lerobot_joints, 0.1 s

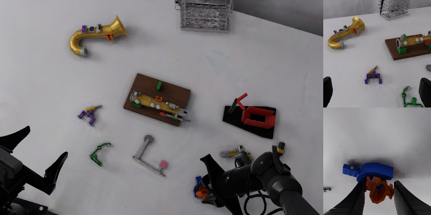R joints 14 110 -47 43 50 23, 215 -113 25, -27 46 -85, -65 -73 -19, 31. L joints -9 3 0 -11 23 14, 173 260 167, 91 -17 -37, -21 -98 -6, 98. Camera 91 -45 899, 32 12 -94, 34 -94 0
{"right_j1.pos": 13.8, "right_j2.pos": 109.8, "right_j3.pos": -47.4, "right_j4.pos": 42.6, "right_j5.pos": 50.3, "right_j6.pos": 22.8, "right_grip.pos": 31, "left_j1.pos": -9.0, "left_j2.pos": 2.8, "left_j3.pos": 0.1, "left_j4.pos": -11.1, "left_j5.pos": 23.1, "left_j6.pos": 13.6, "left_grip.pos": 100}

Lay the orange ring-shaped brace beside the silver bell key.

{"right_j1.pos": 14.5, "right_j2.pos": 106.7, "right_j3.pos": -49.6, "right_j4.pos": 38.5, "right_j5.pos": 53.4, "right_j6.pos": 29.0, "right_grip.pos": 0, "left_j1.pos": -9.0, "left_j2.pos": 2.8, "left_j3.pos": 0.1, "left_j4.pos": -11.1, "left_j5.pos": 23.1, "left_j6.pos": 13.6, "left_grip.pos": 100}
